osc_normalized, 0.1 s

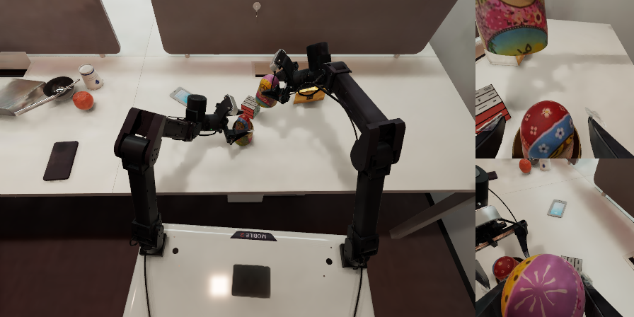R 486 -28 215, 26 81 -52, 95 -31 -1, 64. L 416 49 104, 31 -91 -27, -95 -32 0, 87. Camera -187 45 866, 51 2 -86, 6 -100 1

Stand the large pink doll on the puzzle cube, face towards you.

[-0.101, 0.121, 0.008, 0.000, 0.000, 0.000, -0.18, -0.013, 0.022, -0.047, -0.037, -0.009, 0.000, -1.00]
